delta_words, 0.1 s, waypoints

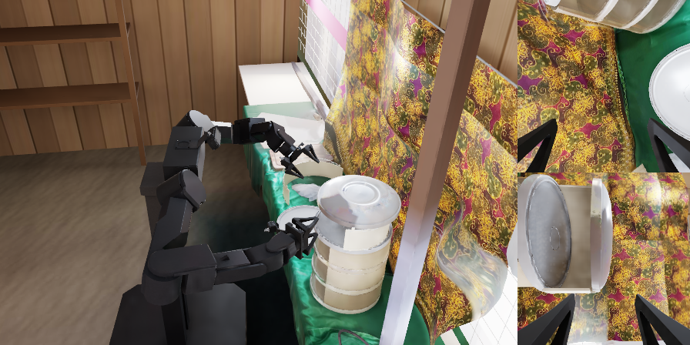R 166 979 1141, 75 -4 66, -4 -100 -1, 59. L 196 1089 1619, 74 55 -38, -57 82 7, 93. Base. Camera 1397, 0 56 83, 100 0 0

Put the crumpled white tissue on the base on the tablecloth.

R left 1 away 1 tipaway 0 close 1 L right 1 down 19 away 38 tipnear 3 ccw 9 tipleft 9 open 2 B500500500
